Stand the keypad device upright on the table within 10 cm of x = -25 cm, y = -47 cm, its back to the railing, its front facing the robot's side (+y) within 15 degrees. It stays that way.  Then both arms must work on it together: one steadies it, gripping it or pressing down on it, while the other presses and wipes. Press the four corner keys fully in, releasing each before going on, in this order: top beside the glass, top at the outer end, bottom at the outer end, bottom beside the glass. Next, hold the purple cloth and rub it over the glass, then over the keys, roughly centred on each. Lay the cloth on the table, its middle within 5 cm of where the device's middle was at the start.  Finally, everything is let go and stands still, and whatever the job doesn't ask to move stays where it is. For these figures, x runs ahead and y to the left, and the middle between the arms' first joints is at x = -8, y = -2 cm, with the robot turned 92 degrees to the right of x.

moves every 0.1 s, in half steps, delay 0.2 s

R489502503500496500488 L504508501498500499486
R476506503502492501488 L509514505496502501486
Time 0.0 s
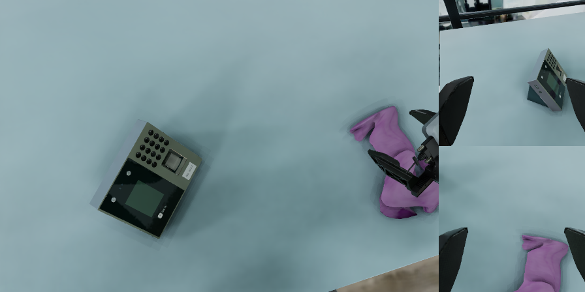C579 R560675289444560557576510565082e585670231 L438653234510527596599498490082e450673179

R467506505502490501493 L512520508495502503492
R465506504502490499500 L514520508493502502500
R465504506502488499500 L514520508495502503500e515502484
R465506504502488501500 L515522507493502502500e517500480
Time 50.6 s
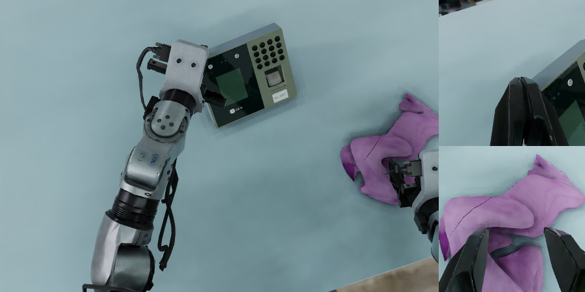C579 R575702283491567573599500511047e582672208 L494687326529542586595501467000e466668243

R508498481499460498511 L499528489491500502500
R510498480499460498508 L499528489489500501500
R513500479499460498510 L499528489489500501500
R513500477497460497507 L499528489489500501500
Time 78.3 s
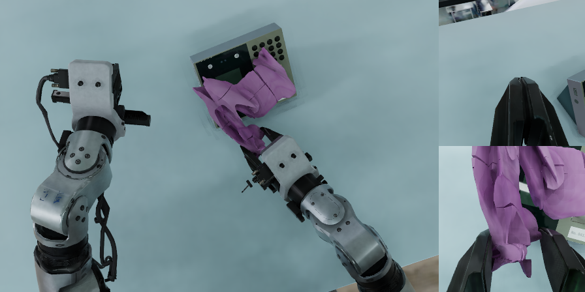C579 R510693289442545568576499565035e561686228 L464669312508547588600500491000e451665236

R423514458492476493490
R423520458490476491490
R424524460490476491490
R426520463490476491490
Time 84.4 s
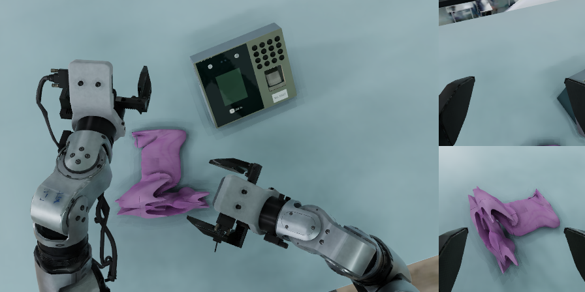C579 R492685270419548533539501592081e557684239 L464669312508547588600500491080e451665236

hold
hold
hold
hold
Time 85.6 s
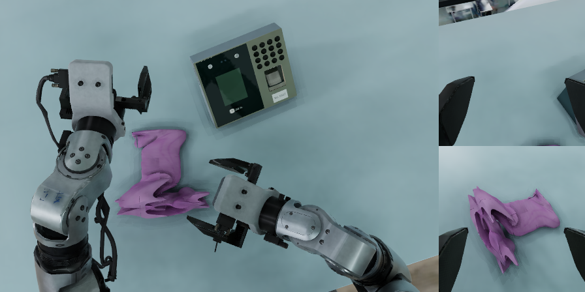C579 R492685270419548533539501592081e557684239 L464669312508547588600500491080e451665236

done
